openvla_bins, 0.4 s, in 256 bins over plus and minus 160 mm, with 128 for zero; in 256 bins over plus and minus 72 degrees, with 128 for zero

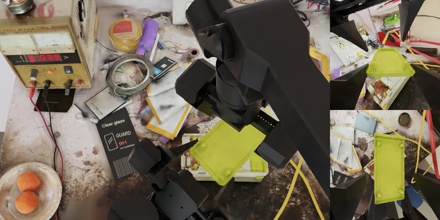R 109 30 558, 14 41 90, 73 57 -37, 86. L 69 84 564, 67 -55 49, 68 72 -13, 73. Camera 683, 0 -48 -88

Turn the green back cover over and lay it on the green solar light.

128 128 127 128 128 128 255 128 128 128 185 80 170 200
